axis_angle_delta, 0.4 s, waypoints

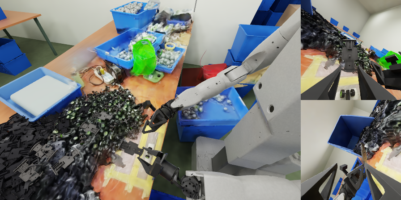R 557 149 171, 43 87 24, 42 4 -90, 72. L 559 240 115, 94 -35 -2, -30 -84 45, 43. Camera 480 431 676, 15 -65 -74, -97 -22 0

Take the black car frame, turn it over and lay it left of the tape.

right position: 1.2 2.0 0.9; rotation: -0.87 0.47 0.13 0.5; gripper: 7.2
left position: -1.4 0.5 3.1; rotation: -0.97 -0.15 -0.19 31.3; gripper: 3.3
